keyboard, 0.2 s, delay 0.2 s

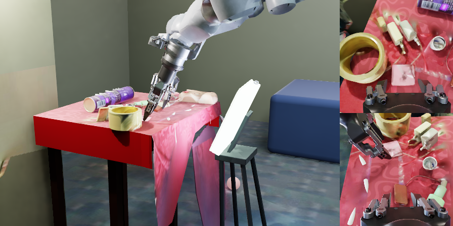R -41 330 1350, -27 85 -46, -87 -1 50, 41. L -70 331 1226, -42 90 8, 19 0 98, 64. Camera 347, 0 26 97, 100 0 0

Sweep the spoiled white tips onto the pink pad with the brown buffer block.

R> f3 x1 L> f2 x1
